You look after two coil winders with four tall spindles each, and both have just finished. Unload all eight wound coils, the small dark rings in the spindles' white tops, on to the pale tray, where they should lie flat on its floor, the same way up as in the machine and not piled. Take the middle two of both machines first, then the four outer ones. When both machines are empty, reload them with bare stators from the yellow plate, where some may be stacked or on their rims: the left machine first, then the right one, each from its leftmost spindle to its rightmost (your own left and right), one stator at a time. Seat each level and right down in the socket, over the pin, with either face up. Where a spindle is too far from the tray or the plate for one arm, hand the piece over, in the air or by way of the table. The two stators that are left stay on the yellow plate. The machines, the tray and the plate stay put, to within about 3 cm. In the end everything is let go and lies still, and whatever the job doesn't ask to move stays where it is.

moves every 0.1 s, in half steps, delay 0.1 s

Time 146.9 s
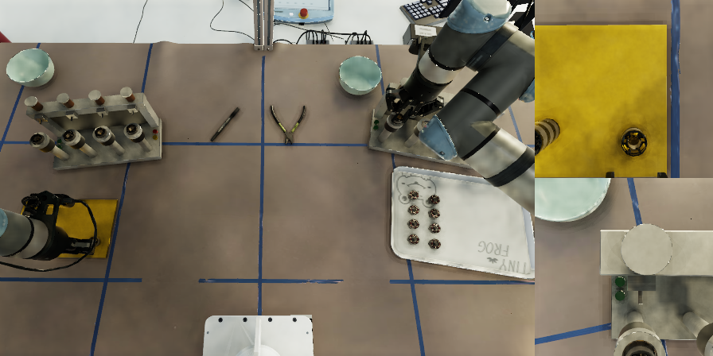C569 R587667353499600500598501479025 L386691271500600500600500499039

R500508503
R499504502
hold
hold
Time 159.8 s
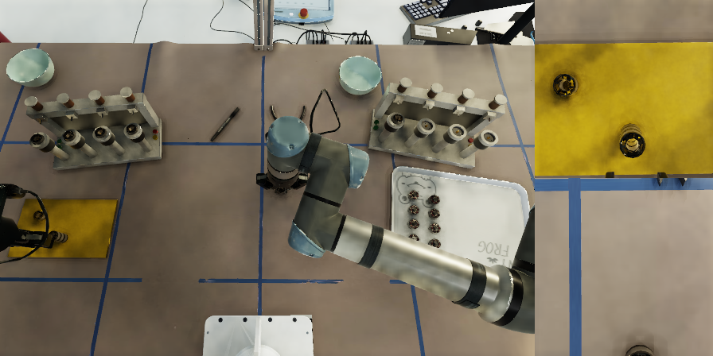C569 R511699315500600500600500499025 L364684274500600500600500499039

R500500500500500500475
R500488500
R500476500
R512448501
R524422505
R566412515500502500490
R607410524500504500490
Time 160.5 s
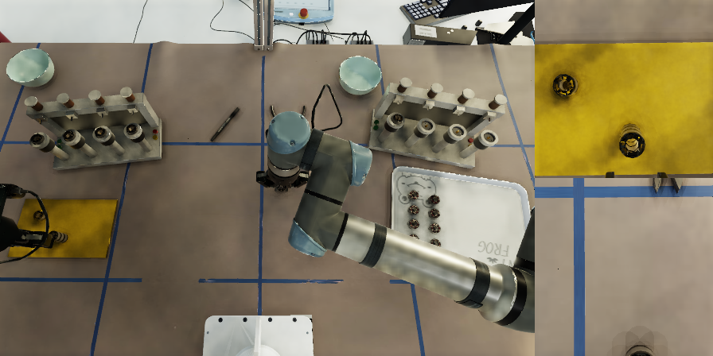C569 R511694315500600500600500499025 L364684274500600500600500499039

R649416533500508500490
R678420540500510500490
R698424543500512500490
R707426545500512500490
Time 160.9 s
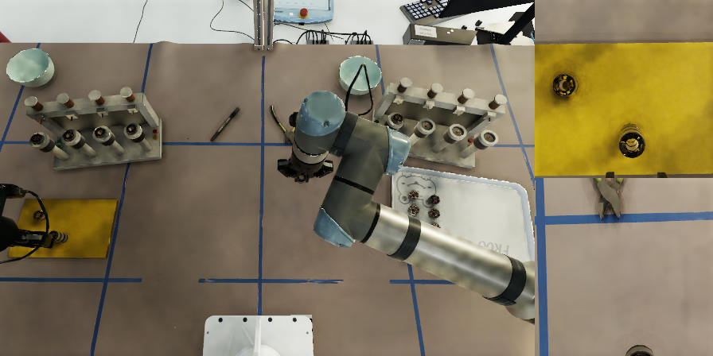C569 R527684319500600500600500496025 L364684274500600500600500499039

R713428547500514500490
R714428546500514500490
R716428547500516500490
R716428547500516500490
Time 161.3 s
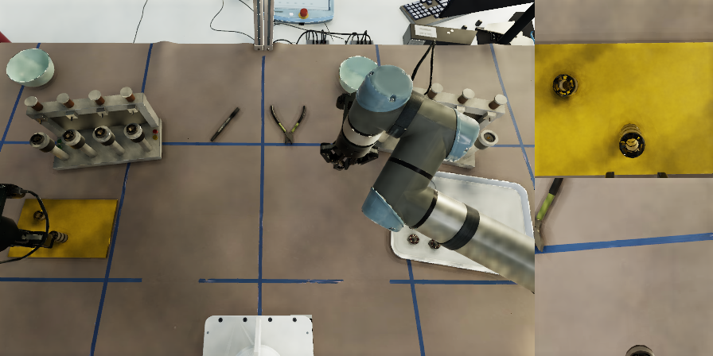C569 R552675325500600500600500491025 L364684274500600500600500499039

R714428550500516500490
R713428554500514500490
R705428571500514500490
R696428587500512500490
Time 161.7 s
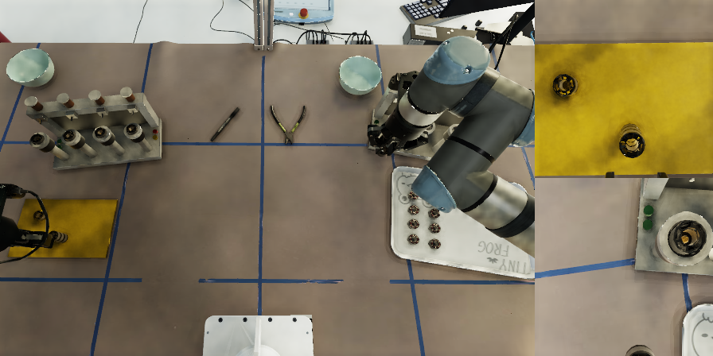C569 R577667331500600500599500484025 L364684274500600500600500499039

R670440597499510502490
R649454601499510502490
R611486585499506502490
R580512566
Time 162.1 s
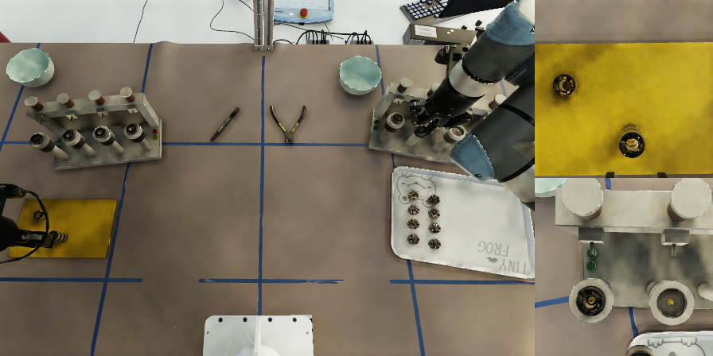C569 R598660342500600500598500480025 L364684274500600500600500499039

R549528545
R529536527
R516532515
R507528508
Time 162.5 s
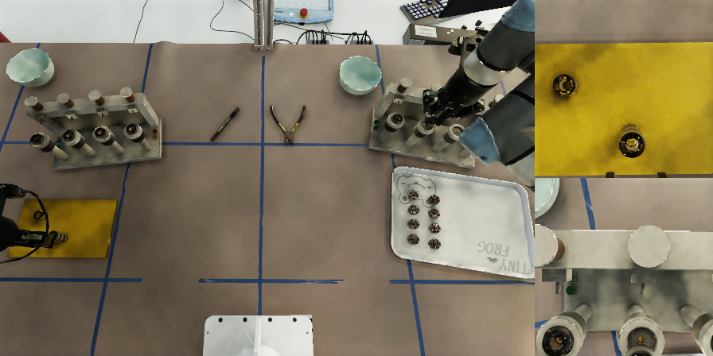C569 R606662348500600500598500479025 L364684274500600500600500499039

R503518502
R500514500
R501508498
R501506498
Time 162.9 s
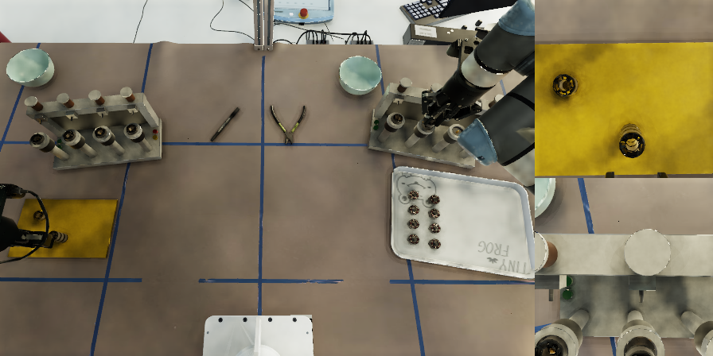C569 R606664349499600500598501479025 L364684274500600500600500499039

R501504498
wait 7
R500502500
R500506500501502498490
R500510500
R500512500
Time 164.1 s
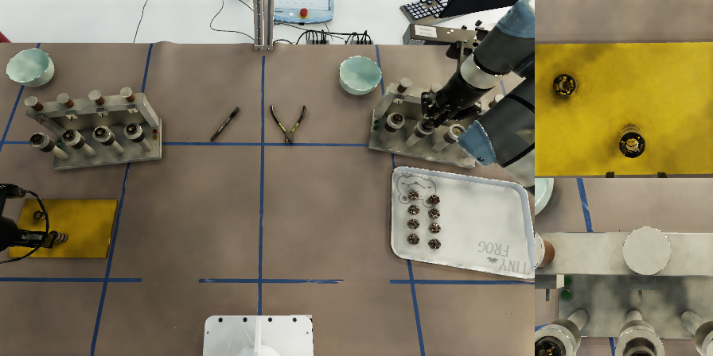C569 R606665349500600500598500479025 L364684274500600500600500499039

R500512500
R500512500
R500510500
R499510502
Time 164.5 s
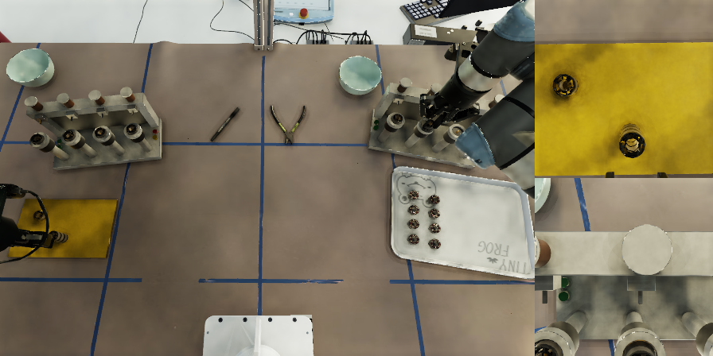C569 R606667349500600500598500478025 L364684274500600500600500499039

R500508503
R500508500
R499506502
hold
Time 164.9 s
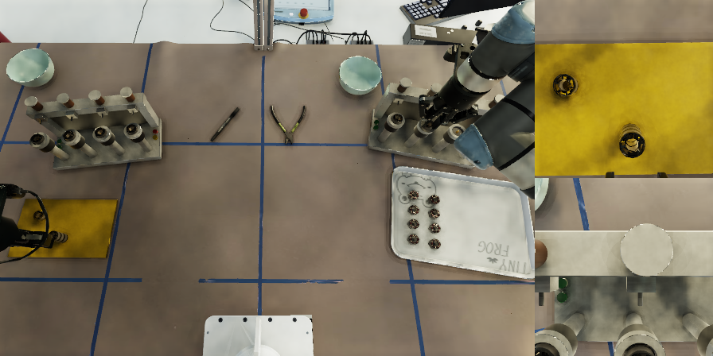C569 R606668349500600500598500478025 L364684274500600500600500499039

hold
hold
hold
hold
R500498500500500500514 L500506510
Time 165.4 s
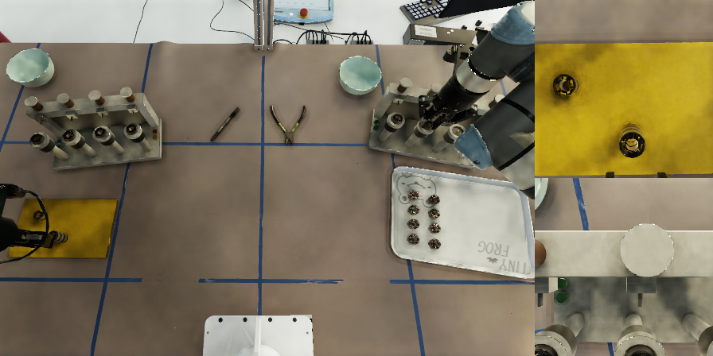C569 R606668349500600500598500478025 L364684274500600500600500499039

R500498500500500500514 L499514522
R500492500500500500514 L499524534
R500486500500500500514 L500534543
R498470496500500500512 L501538538
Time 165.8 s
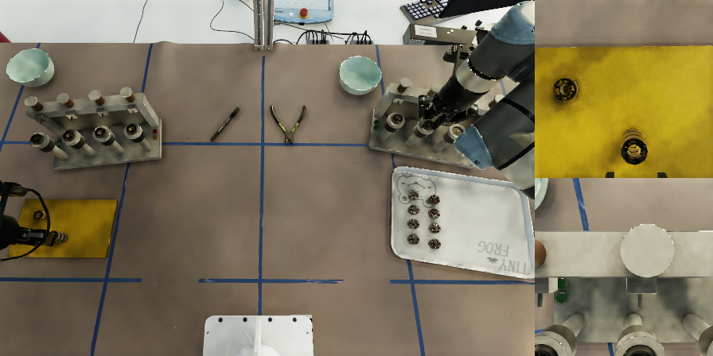C569 R606668349500600500598500478033 L364685276500600500600500499039

R496454492 L501538528
R492444471 L501532518
R487440447 L501526511
R488450440 L502516507500500500461
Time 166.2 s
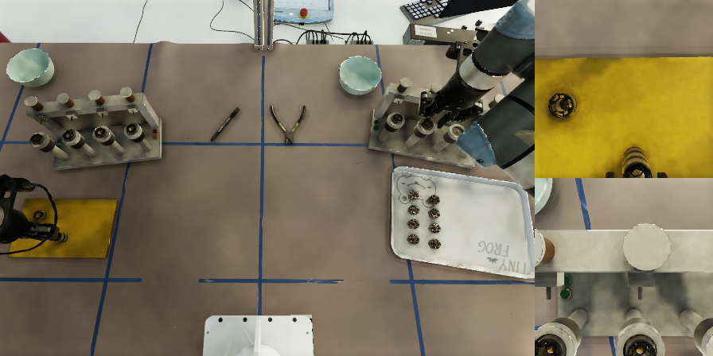C569 R606664348500600500598500478039 L363689279500600500600500499039

R489460439 L505510504500500500461
R491474453 L504506501500500500461
R494484468 L504502501
R496492482 L504502501500500500472
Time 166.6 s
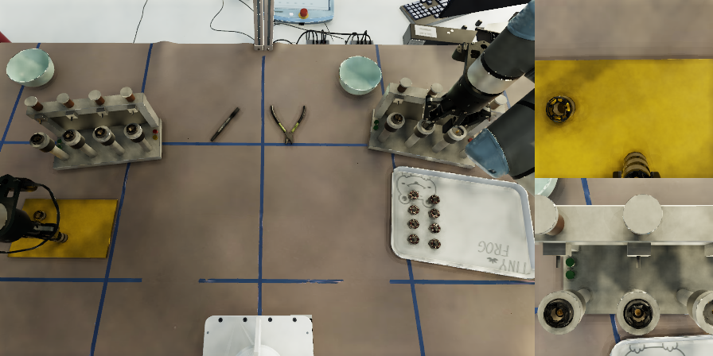C569 R604659341500600500598500478039 L363691280500600500600500499026

R497496490 L504502501500500500475
R499498494 L503502500500500500475
L503502500500500500475
hold
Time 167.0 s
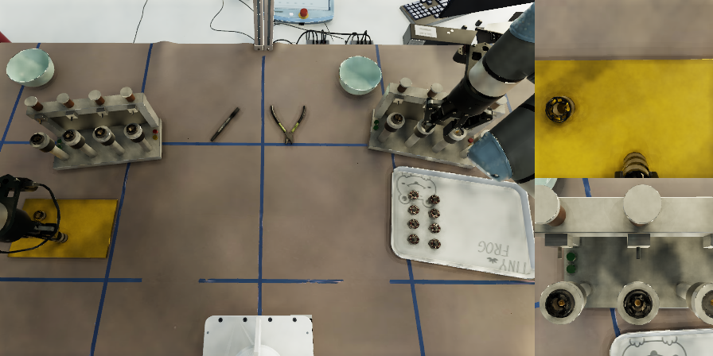C569 R604658339500600500598500478039 L364691280500600500600500499024

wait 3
L503488500
L503478500
L509454502
L516434505
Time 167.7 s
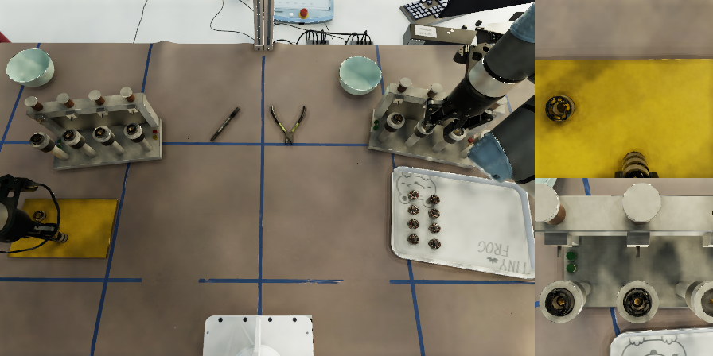C569 R604658339500600500598500478039 L364690280500600500600500499024

L553426513
L591422522
L634430532
L671438540
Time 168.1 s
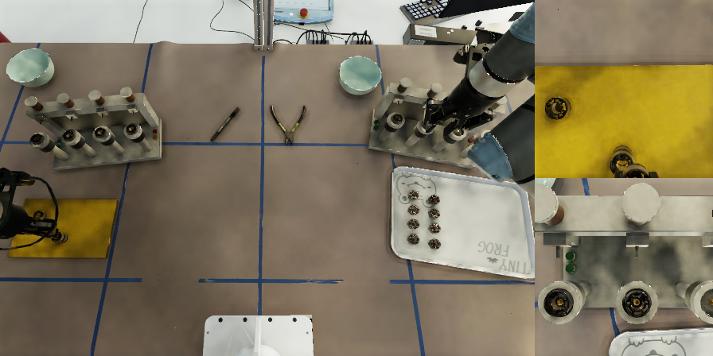C569 R604658339500600500598500478039 L369682281499600500600501499024

L694450545
L708460548
L715468548
L719474549
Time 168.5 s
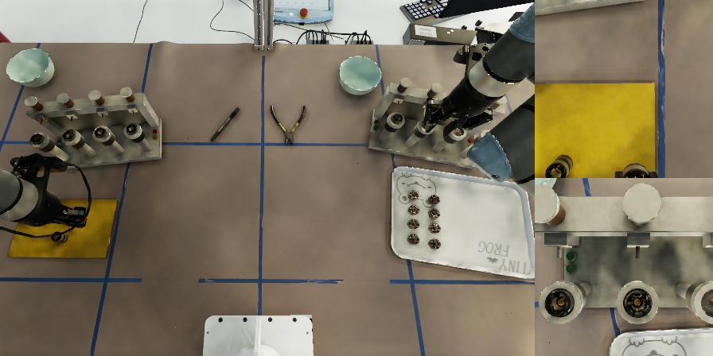C569 R604658339500600500598500478039 L390676286500600500600500499024

L719480549
L719488549
L719494549
L719500549
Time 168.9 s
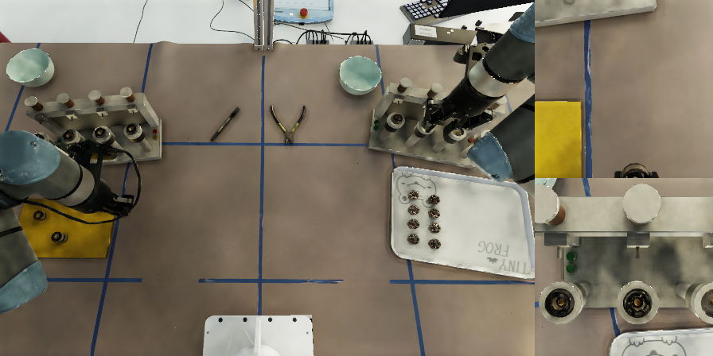C569 R604658339500600500598500478039 L416674293500600500600500499024

L721504550
L721510550
L721514550
L719520549
